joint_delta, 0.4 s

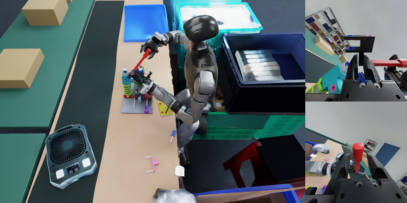R joints -30 -65 13 -31 52 -7 24, 255 -30 325, 34 91 22, 78 -40 49, 38. L joints -20 18 -32 -19 -73 -19 -3, 322 16 255, 77 -40 50, -61 -26 75, 10. Camera 260 737 948, -3 -61 -79, -100 5 0

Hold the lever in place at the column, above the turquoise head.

R499511504498491497497462 L501500500500500500499490
